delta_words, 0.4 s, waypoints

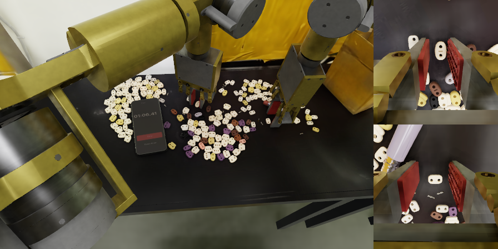R 239 538 348, 0 100 0, 5 0 -100, 32. L 41 542 397, 6 99 14, 92 0 -39, 19. Camera 559, 2 86 51, 100 -2 0

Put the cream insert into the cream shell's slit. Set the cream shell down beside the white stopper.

R down 4 near 2 tipaway 0 close 6 L tipaway 0 open 2
